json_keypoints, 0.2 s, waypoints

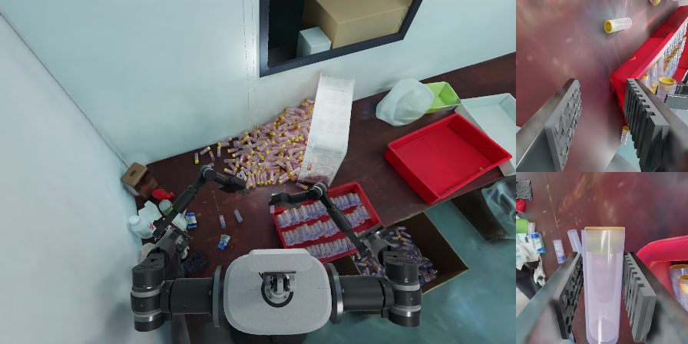R 485 -28 137, 15 65 -75, 2 -76 -65, 26. L 560 118 141, -8 -70 -71, -13 -70 70, 29. Camera -93 48 1462, 51 0 -86, -2 -100 -1
{"right": {"points": [466.7, -105.4, 226.6, 484.7, -10.1, 152.2, 485.6, -44.9, 122.1]}, "left": {"points": [569.1, 201.2, 226.1, 556.7, 100.3, 157.8, 563.1, 134.9, 123.3]}}

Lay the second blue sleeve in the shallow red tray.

{"right": {"points": [481.7, -194.4, 246.4, 489.6, -122.5, 148.4, 496.1, -159.7, 130.6]}, "left": {"points": [579.4, 207.4, 246.2, 575.7, 117.0, 163.5, 580.9, 157.2, 134.4]}}
